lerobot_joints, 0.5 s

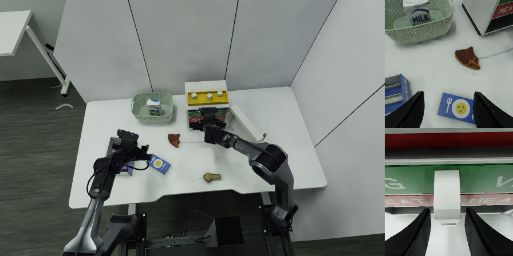R joints 41 116 -78 -53 35 81, 436 -58 110, 67 -1 -74, -1 -100 0, 33. L joints -8 60 -46 -17 41 25, 277 231 232, 62 -26 -74, -38 -92 0, 48. Camera -99 32 1038, 48 -1 -88, -7 -100 -2
{"right_j1.pos": 40.8, "right_j2.pos": 116.2, "right_j3.pos": -77.5, "right_j4.pos": -53.4, "right_j5.pos": 35.1, "right_j6.pos": 80.6, "right_grip.pos": 34, "left_j1.pos": -8.1, "left_j2.pos": 59.6, "left_j3.pos": -45.6, "left_j4.pos": -17.0, "left_j5.pos": 41.3, "left_j6.pos": 25.2, "left_grip.pos": 48}

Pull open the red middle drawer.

{"right_j1.pos": 42.1, "right_j2.pos": 114.8, "right_j3.pos": -75.0, "right_j4.pos": -55.0, "right_j5.pos": 35.5, "right_j6.pos": 83.6, "right_grip.pos": 0, "left_j1.pos": -8.1, "left_j2.pos": 59.6, "left_j3.pos": -45.6, "left_j4.pos": -17.0, "left_j5.pos": 41.3, "left_j6.pos": 25.2, "left_grip.pos": 48}
